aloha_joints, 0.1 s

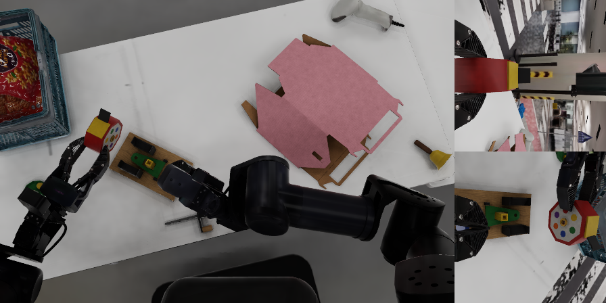R joints -26 -26 62 -117 -49 56 -39, 380 58 140, 59 38 -71, 69 -70 20, 0. L joints -35 54 -91 -67 65 -50 -12, 478 224 159, 74 -65 -15, -66 -75 0, 44. Camera 140 -7 1170, 24 -6 -97, -25 -97 0
[-0.604, 0.947, -1.592, -1.169, 1.128, -0.879, -0.205, 0.46, -0.454, -0.460, 1.086, -2.038, -0.854, 0.985, -0.683, 0.00]

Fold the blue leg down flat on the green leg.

[-0.604, 0.947, -1.592, -1.169, 1.128, -0.879, -0.205, 0.31, -0.394, -0.554, 1.108, -2.101, -0.819, 0.915, -0.668, 0.00]
